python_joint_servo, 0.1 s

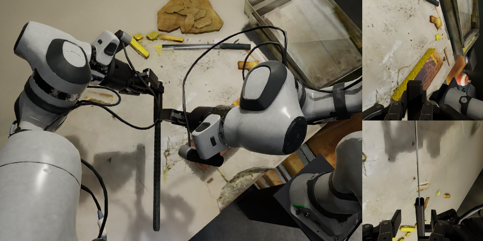R joints 72 -27 -53 -154 -117 168 -9, 435 -54 255, 66 34 -67, 44 54 71, 50. L joints -10 31 -14 -90 -36 102 28, 525 -81 239, -43 -55 -71, -43 -57 70, 25. Camera 233 58 943, 24 -19 -95, -61 -79 0
right.servo_j([1.258, -0.468, -0.925, -2.684, -2.035, 2.925, -0.149])
right.gripper.move(0.050)
left.servo_j([-0.172, 0.536, -0.240, -1.563, -0.632, 1.780, 0.496])
left.gripper.move(0.025)

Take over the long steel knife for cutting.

right.servo_j([1.359, -0.391, -1.002, -2.617, -2.091, 2.949, -0.069])
left.gripper.move(0.000)
